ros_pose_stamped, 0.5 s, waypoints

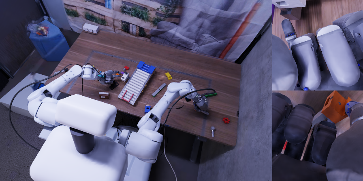R 513 -450 54, 1 12 -99, 15 98 12, 21, tips -48 -149 238, -46 -179 238, -19 -135 144, 4 -133 146, 21 -137 140. L 554 155 96, 36 -93 -12, -5 11 -99, 23, tips -79 149 215, -79 181 216, -35 142 114, -14 142 110, 7 145 107. Camera -170 -242 1221, 48 18 -86, 34 -94 0
right_pose: {position: {x: 0.5130, y: -0.4496, z: 0.0542}, orientation: {x: 0.075, y: 0.995, z: 0.059, w: 0.000}}
right_gripper: {position: 0.0210}
right_thumb: {thumb_x: -0.0477, thumb_y: -0.1489, thumb_z: 0.2376}
right_index: {index_x: -0.0456, index_y: -0.1792, index_z: 0.2385}
right_middle: {middle_x: -0.0189, middle_y: -0.1355, middle_z: 0.1436}
right_ring: {ring_x: 0.0043, ring_y: -0.1326, ring_z: 0.1463}
right_little: {little_x: 0.0211, little_y: -0.1369, little_z: 0.1397}
left_pose: {position: {x: 0.5536, y: 0.1549, z: 0.0963}, orientation: {x: -0.141, y: 0.734, z: -0.654, w: 0.118}}
left_gripper: {position: 0.0231}
left_thumb: {thumb_x: -0.0795, thumb_y: 0.1494, thumb_z: 0.2152}
left_index: {index_x: -0.0786, index_y: 0.1811, index_z: 0.2158}
left_middle: {middle_x: -0.0351, middle_y: 0.1418, middle_z: 0.1135}
left_ring: {ring_x: -0.0139, ring_y: 0.1417, ring_z: 0.1096}
left_little: {little_x: 0.0071, little_y: 0.1450, little_z: 0.1071}

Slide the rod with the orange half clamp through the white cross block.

right_pose: {position: {x: 0.6124, y: -0.4541, z: 0.1615}, orientation: {x: -0.066, y: 0.980, z: -0.169, w: 0.086}}
right_gripper: {position: 0.0000}
right_middle: {middle_x: -0.0189, middle_y: -0.1354, middle_z: 0.1437}
left_pose: {position: {x: 0.5535, y: 0.1549, z: 0.0962}, orientation: {x: -0.140, y: 0.734, z: -0.654, w: 0.118}}
left_gripper: {position: 0.0256}
left_thumb: {thumb_x: -0.0792, thumb_y: 0.1500, thumb_z: 0.2150}
left_index: {index_x: -0.0784, index_y: 0.1805, index_z: 0.2156}
left_middle: {middle_x: -0.0351, middle_y: 0.1417, middle_z: 0.1136}
